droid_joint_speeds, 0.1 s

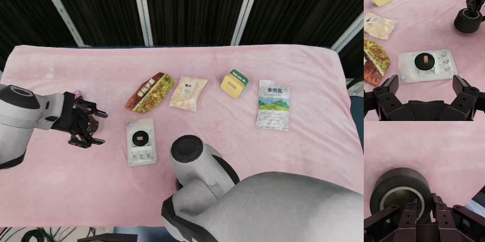R joints 29 -1 10 -164 -1 151 38, 235 -61 54, -15 -14 -98, -66 -72 20, 17. L joints 1 5 19 -145 -53 120 101, 405 249 133, 3 -70 -71, -100 -5 1, 81. Camera 150 -8 862, 37 1 -93, 4 -100 1

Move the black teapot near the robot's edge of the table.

[0.00, -0.03, 0.00, -0.03, -0.03, 0.02, 0.03, 0.47, 0.00, 0.00, 0.00, 0.00, 0.00, 0.00, 0.00, 0.05]
